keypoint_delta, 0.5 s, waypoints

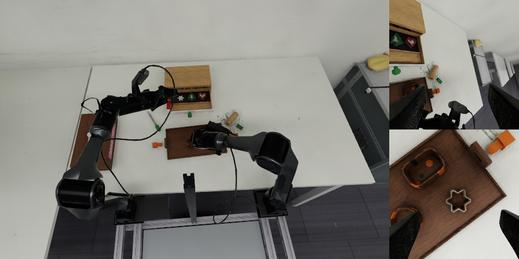R 54 882 421, 19 92 35, 88 0 -48, 94. L -103 632 495, 75 40 52, 56 -81 -18, 74. Camera 954, -1 87 49, 100 1 0

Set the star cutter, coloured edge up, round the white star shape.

R499500499496500501504499498 L467460451504415475559446493
